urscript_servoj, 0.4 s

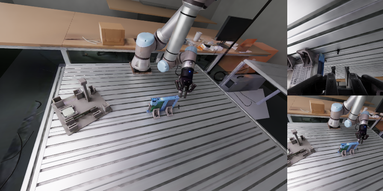R joints 117 -58 150 -225 -133 37, 393 148 68, 74 -37 -56, 45 89 0, 22. Camera 721 -290 508, -61 32 -73, 29 94 17
servoj([2.0448, -1.0112, 2.6129, -3.9225, -2.3167, 0.6412])
rq_move(193)

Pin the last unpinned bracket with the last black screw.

servoj([2.0293, -0.9570, 2.6060, -3.9782, -2.3053, 0.6258])
rq_move(194)
